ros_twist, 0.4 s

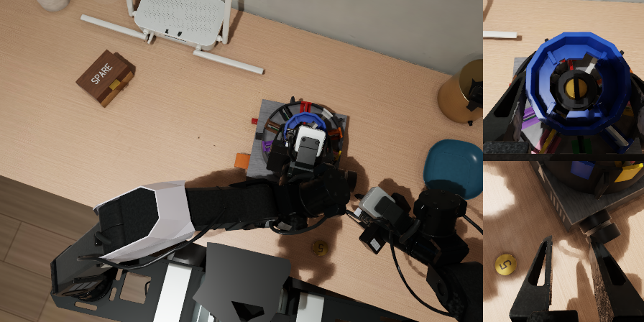R 239 -167 121, 37 64 -67, 89 -46 5, 29. L 339 -45 170, 88 -3 -47, -4 -100 0, 79. Camera 99 21 929, 22 5 -98, 21 -98 0

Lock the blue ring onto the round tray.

right_twist: {linear: {x: 0.061, y: 0.023, z: 0.013}, angular: {x: 0.32, y: -0.13, z: -0.07}}
right_gripper: {position: 0.028}
left_twist: {linear: {x: -0.001, y: 0.002, z: -0.006}, angular: {x: 0.00, y: 0.00, z: 0.00}}
left_gripper: {position: 0.038}
